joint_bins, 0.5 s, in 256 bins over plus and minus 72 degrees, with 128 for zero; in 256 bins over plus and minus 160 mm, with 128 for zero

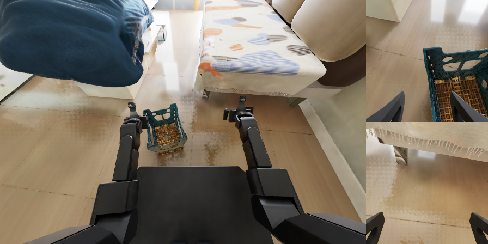R joints -5 8 0 -86 0 -1 33, 603 -273 291, 84 -10 -53, -3 -99 14, 99. L joints -1 -4 3 96 1 6 -47, 547 269 291, 74 14 -65, 16 -99 -3, 54. Torso joints 300. Base. Camera 218 24 809, 51 1 -86, 0 -100 -1

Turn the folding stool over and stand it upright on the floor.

128 128 128 128 128 128 128 253 123 134 131 132 130 133 121 139 128 128 128 128
